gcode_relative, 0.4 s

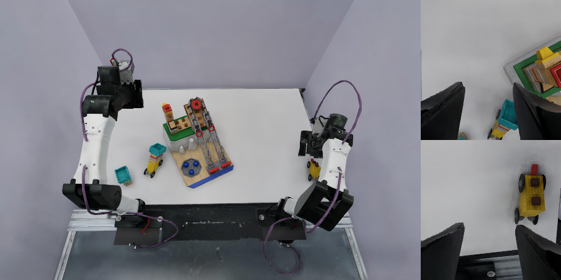R 233 -420 152, 41 -8 -91, -14 -99 2, 56. L 382 296 329, 80 -2 -60, -2 -100 0, 56. Camera -173 14 950, 51 -2 -86, -1 -100 1

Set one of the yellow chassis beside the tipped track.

T1 G91 G1 X-14.1 Y-36.2 Z-15.8 A0.5 B3.7 C-2.4 S55.6
T2 G91 G1 X0.0 Y0.0 Z0.0 A0.0 B0.0 C0.0 S55.5
